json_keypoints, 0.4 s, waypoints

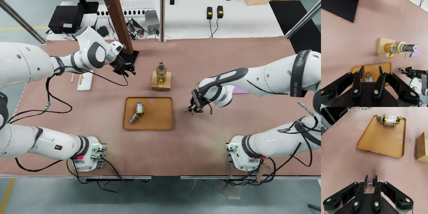R 261 -196 49, -16 47 -87, 96 29 -1, 24. L 445 220 225, 0 -40 -91, 1 -91 40, 52. Camera -53 17 935, 35 1 -94, -1 -100 -1
{"right": {"points": [279.9, -252.1, 153.3, 240.1, -202.2, 49.2, 282.6, -189.3, 48.7]}, "left": {"points": [445.4, 268.6, 334.3, 445.7, 187.1, 239.1, 445.0, 252.8, 210.0]}}

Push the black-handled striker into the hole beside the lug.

{"right": {"points": [280.6, -243.8, 132.0, 242.1, -192.9, 28.0, 284.1, -180.0, 28.1]}, "left": {"points": [445.5, 268.6, 334.1, 445.8, 187.0, 239.1, 445.2, 252.8, 209.9]}}
